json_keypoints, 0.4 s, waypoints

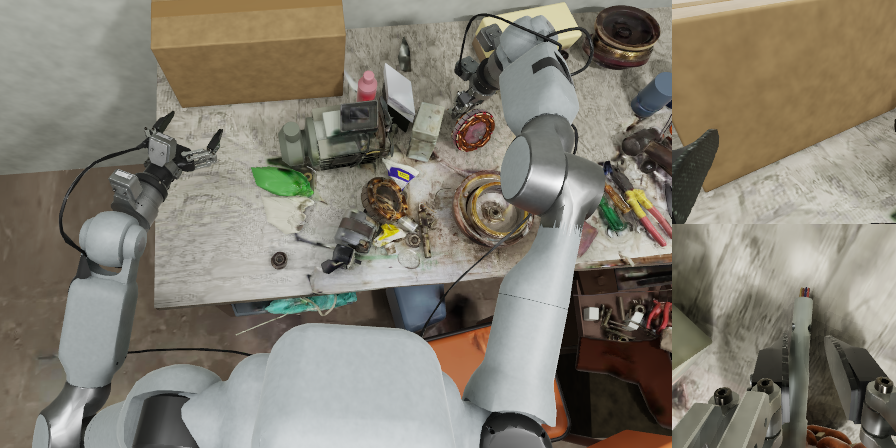R 690 -237 24, 5 14 -99, 57 -81 -9, 26. L 538 319 182, 92 -28 -26, -29 -96 0, 100. Camera 57 22 1093, 30 1 -95, 8 -100 2
{"right": {"points": [683.4, -253.8, 142.9, 676.5, -218.1, 26.3, 702.9, -255.5, 22.3]}, "left": {"points": [426.9, 353.1, 213.5, 520.0, 261.5, 182.6, 555.3, 376.6, 182.2]}}

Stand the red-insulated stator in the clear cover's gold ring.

{"right": {"points": [684.5, -251.0, 130.8, 678.1, -215.3, 14.2, 704.1, -251.9, 10.3]}}
